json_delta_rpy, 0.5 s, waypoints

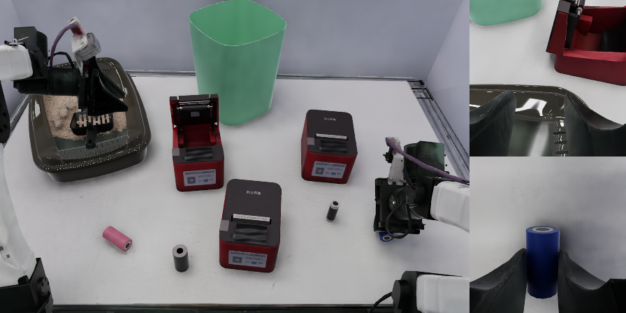R 219 -327 22, 55 -4 -84, -7 -100 -1, 27. L 451 232 160, 32 -91 -27, -94 -33 0, 42. Camera -243 3 699, 69 -2 -72, -1 -100 2

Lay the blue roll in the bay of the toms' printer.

{"right": {"position": {"x": 17.7, "y": 25.2, "z": 59.7}, "rotation": {"roll": 0.2, "pitch": -1.5, "yaw": 6.3}, "grip": 0.00}, "left": {"position": {"x": -0.2, "y": -0.2, "z": 0.3}, "rotation": {"roll": -0.1, "pitch": 0.0, "yaw": -0.1}}}
